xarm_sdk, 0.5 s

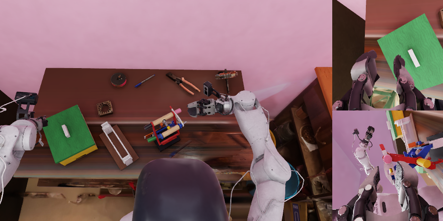R 546 -109 192, 0 99 -15, -22 -15 -96, 28. L 471 523 253, 62 23 -75, 6 -97 -24, 28. Camera 78 14 1111, 45 -2 -90, -1 -100 1
right.set_servo_cartesian([545.9, -108.9, 192.2, -98.9, 12.8, -2.3])
right.set_gripper_position(196)
left.set_servo_cartesian([470.8, 523.2, 253.0, -162.3, -38.0, -7.4])
left.set_gripper_position(195)

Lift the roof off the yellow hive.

right.set_servo_cartesian([546.1, -108.8, 192.2, -98.9, 12.8, -2.3])
right.set_gripper_position(199)
left.set_servo_cartesian([443.4, 539.2, 193.8, -175.4, -29.2, 20.9])
left.set_gripper_position(200)
